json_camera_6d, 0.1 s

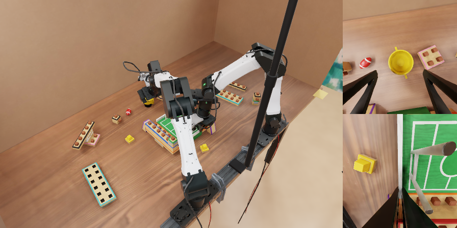R 135 71 1161, -6 74 67, -67 -53 53, 6. L -112 -93 1270, -32 25 91, 82 -41 40, 91. Camera 912, 0 -71 -70
{"right": {"position": [0.135, 0.071, 1.161], "rotation": [-0.741, 0.416, -0.527, -0.669, -0.525, 0.526], "gripper": 0.006}, "left": {"position": [-0.112, -0.093, 1.270], "rotation": [-0.471, -0.879, 0.076, 0.821, -0.406, 0.401], "gripper": 0.091}}

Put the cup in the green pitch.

{"right": {"position": [0.135, 0.071, 1.161], "rotation": [-0.741, 0.417, -0.527, -0.670, -0.525, 0.526], "gripper": 0.000}, "left": {"position": [-0.112, -0.090, 1.277], "rotation": [-0.463, -0.883, 0.080, 0.828, -0.399, 0.393], "gripper": 0.092}}
